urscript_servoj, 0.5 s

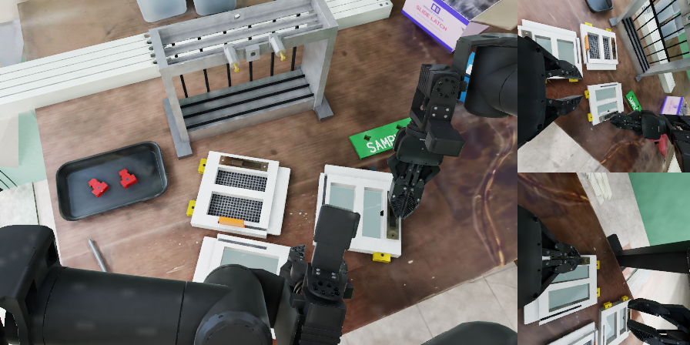R joints -79 -47 120 -49 -34 -68 86, 337 -296 50, -54 30 -79, 49 87 -1, 5. L joints -82 21 -110 -132 120 4 77, 292 -101 114, 47 -33 -82, -58 -82 0, 43. Camera 155 50 783, 42 -15 -89, -34 -94 0
servoj([-1.3835, -0.8192, 2.0860, -0.8513, -0.5892, -1.1882, 1.4924]) # right
rq_move(243) # right
servoj([-1.4346, 0.3672, -1.9134, -2.3034, 2.0861, 0.0660, 1.3375]) # left
rq_move(153) # left

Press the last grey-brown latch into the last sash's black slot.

servoj([-1.3403, -0.7871, 2.0767, -0.7721, -0.5753, -1.2324, 1.4690]) # right
rq_move(244) # right
rq_move(150) # left
